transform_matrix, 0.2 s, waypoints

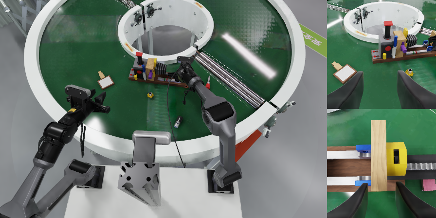R 492 -125 82, 50 -6 -86, -11 -99 0, 33. L 254 224 281, 89 -25 -38, -27 -96 1, 40. Camera -145 -39 921, 47 1 -88, 4 -100 1
right matrix: 0.857 -0.114 0.502 0.492 -0.099 -0.994 -0.056 -0.125 0.505 -0.002 -0.863 0.082; gripper: 0.033
left matrix: 0.364 -0.270 0.891 0.254 -0.092 -0.963 -0.254 0.224 0.927 0.010 -0.375 0.281; gripper: 0.040

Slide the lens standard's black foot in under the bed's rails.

right matrix: 0.860 -0.117 0.496 0.474 -0.101 -0.993 -0.059 -0.125 0.500 0.001 -0.866 0.113; gripper: 0.035
left matrix: 0.364 -0.270 0.891 0.253 -0.093 -0.963 -0.254 0.224 0.927 0.010 -0.376 0.281; gripper: 0.041
